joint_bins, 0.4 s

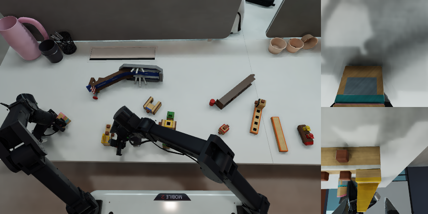R joints 59 134 110 -23 -19 158, 268 250 79, 2 72 -69, -100 3 0, 39. L joints 36 118 86 -51 16 -108, 360 507 18, 21 -15 -97, 60 80 0, 31. Camera 2 7 865, 46 4 -89, 1 -100 -4

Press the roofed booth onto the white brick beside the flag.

120 119 129 117 130 121 116 124 122 144 103 125 139 0
